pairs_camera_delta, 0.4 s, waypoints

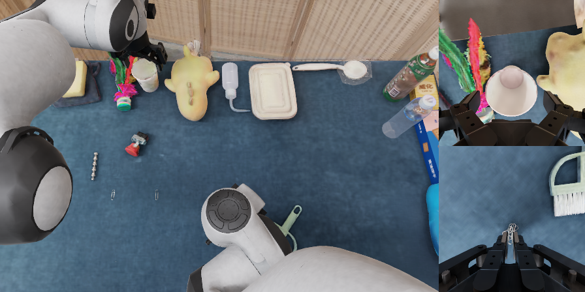R 11 217 774, -1 36 93, 72 65 -25, 7. L -213 -224 871, 0 36 93, 99 13 -5, 85. Camera 834, 0 -36 -93

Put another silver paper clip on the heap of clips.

R: position x=+2 y=-1 z=-3 rotation rx=+0.4 ry=+0.2 rz=-0.1 grip=-7 | L: position x=-1 y=+6 z=+22
